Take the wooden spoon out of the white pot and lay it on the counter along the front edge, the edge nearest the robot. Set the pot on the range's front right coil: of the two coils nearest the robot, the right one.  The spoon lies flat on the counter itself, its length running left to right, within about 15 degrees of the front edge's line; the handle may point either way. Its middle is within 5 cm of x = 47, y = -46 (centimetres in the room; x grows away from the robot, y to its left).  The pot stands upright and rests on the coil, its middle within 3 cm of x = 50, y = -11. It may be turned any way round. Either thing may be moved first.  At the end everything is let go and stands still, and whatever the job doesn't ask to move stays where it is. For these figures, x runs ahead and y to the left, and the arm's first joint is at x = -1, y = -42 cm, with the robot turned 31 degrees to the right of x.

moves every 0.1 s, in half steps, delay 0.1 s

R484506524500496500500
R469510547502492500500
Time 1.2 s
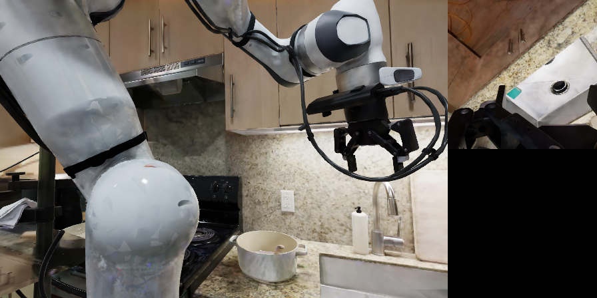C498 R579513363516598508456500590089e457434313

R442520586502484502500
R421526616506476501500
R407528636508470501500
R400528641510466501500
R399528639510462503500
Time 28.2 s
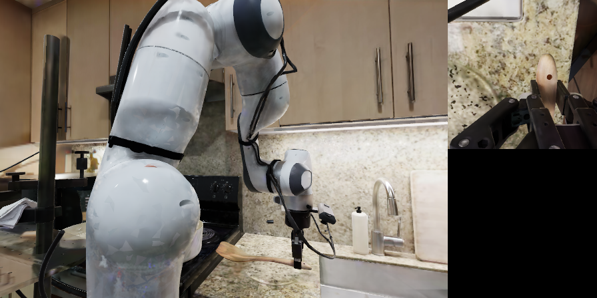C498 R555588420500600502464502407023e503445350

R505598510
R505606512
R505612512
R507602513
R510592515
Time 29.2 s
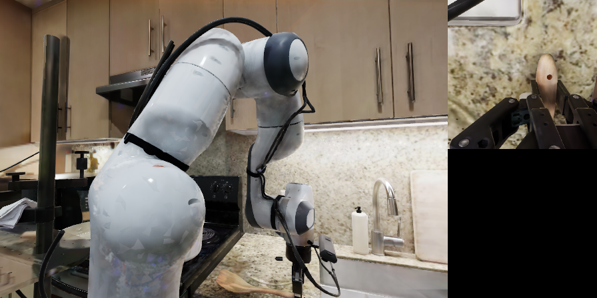C498 R555611420499600502464502407023e515456359

R507518509494500499531
R507514507494500499531
R505510506494500499522
R503484506494500499512
R502456504494500499500
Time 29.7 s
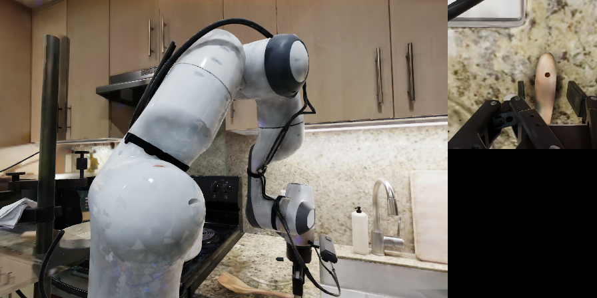C498 R556611420500600503464503407054e514455358

R500412502494500499500
R498376498494502499500
R495352492494502501500
R493342487492500501500
R488356481492498501500
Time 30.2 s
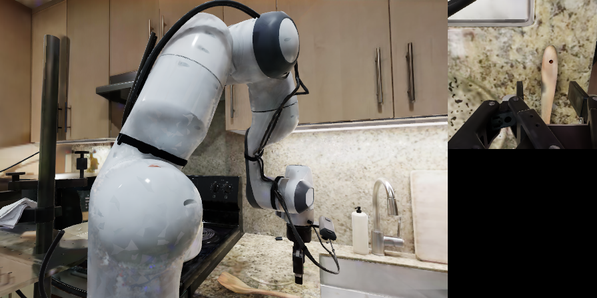C498 R558591423501600503463503407053e507448353

R486374479492498501500
R484422482494498503500
R484462483494498503500
R486494485494498505500
R489508489494498505500
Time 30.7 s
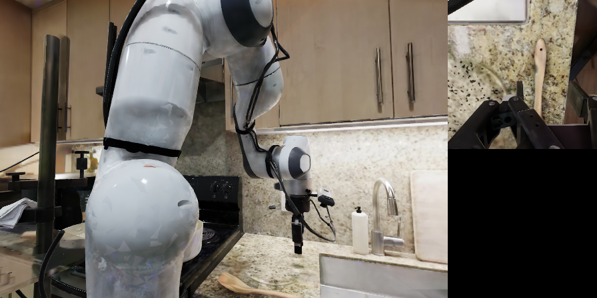C498 R557574422503600502463503407053e496440346

R491510491496500504500
R493506495
R494506497
R494504499
R494504499
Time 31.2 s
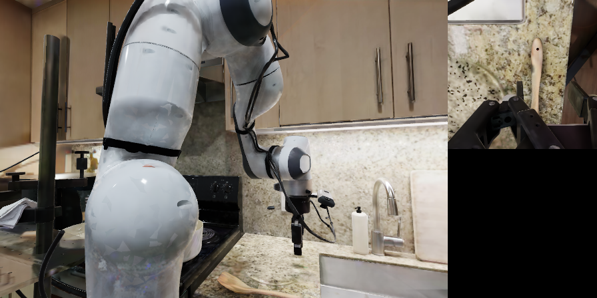C498 R556575421502600502463502407053e496440346

R494504499
R494504499
R494504499
R496504498
R498502500
R500502500
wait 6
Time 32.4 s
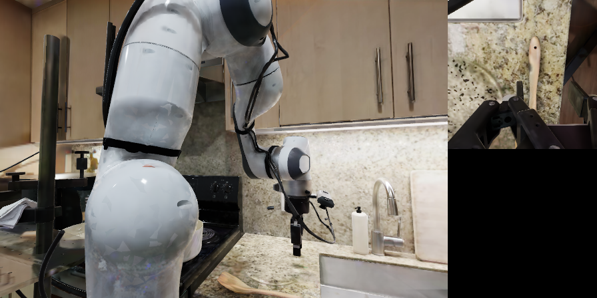C498 R556575420501600501463501407053e496440346

R502500504
R502500504
R502500504
R502502504
R502502504
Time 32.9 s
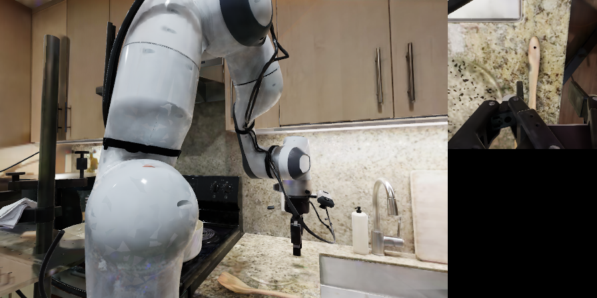C498 R556575420501600501463501407053e496440346

R502502504
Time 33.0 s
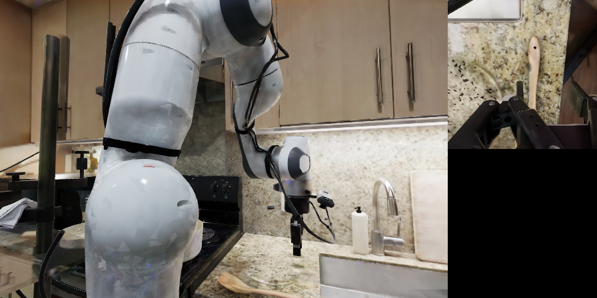C498 R556575420501600501463501407053e496440346

done
